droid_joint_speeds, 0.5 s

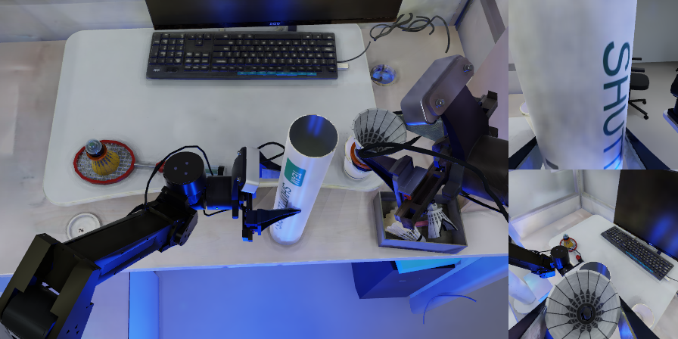R joints 18 77 128 -80 -27 -15, 248 -140 486, 59 66 -47, 74 -67 -2, 56. L joints -31 107 56 50 60 3, 310 -70 197, -4 -100 1, -100 4 3, 66. Camera 14 5 909, 43 -2 -90, -5 -100 -1

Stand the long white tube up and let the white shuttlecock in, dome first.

[0.26, 0.38, 0.25, 0.19, 0.23, 0.13, 0.82, -0.02, 0.11, -0.01, 0.25, -0.03, -0.10, 0.72]
